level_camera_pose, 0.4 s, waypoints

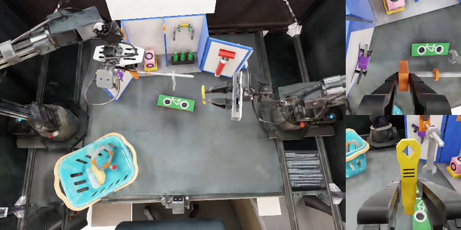R 106 587 219, -98 19 10, 11 4 99, 19. L -137 582 309, 17 99 -4, 97 -17 -17, 14. Camera 814, -1 97 25, 100 1 0
R527647305402519510511504599019 L466645327517599496597483483014

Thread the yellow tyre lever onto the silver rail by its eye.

R526648310403518516516501599007 L466645327517599496597483483000
